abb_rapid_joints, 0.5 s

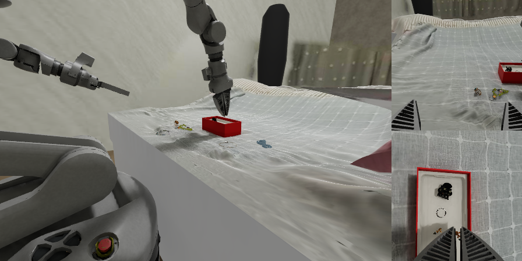R joints 46 -3 -126 -51 55 -34 37, 706 -14 89, 34 11 -94, 94 -7 33, 7. L joints 127 -3 -9 -162 -4 17 -5, 337 273 180, 92 2 -38, 1 -100 -4, 119. Camera 119 -655 221, 54 81 -24, 83 -56 0
T_ROB_R: MoveAbsJ [46.2,-2.5,-125.7,-50.5,55.3,-34.1,37.2], vmax, fine, tool0;
T_ROB_R: g_MoveTo 6.7;
T_ROB_L: MoveAbsJ [127.2,-3.4,-9.2,-162.4,-4.4,17.2,-5.1], vmax, fine, tool0;
T_ROB_L: g_MoveTo 119.1;

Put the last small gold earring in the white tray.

T_ROB_R: MoveAbsJ [40.2,0.6,-124.5,-42.3,52.2,-33.3,38.2], vmax, fine, tool0;
T_ROB_R: g_MoveTo 18.1;
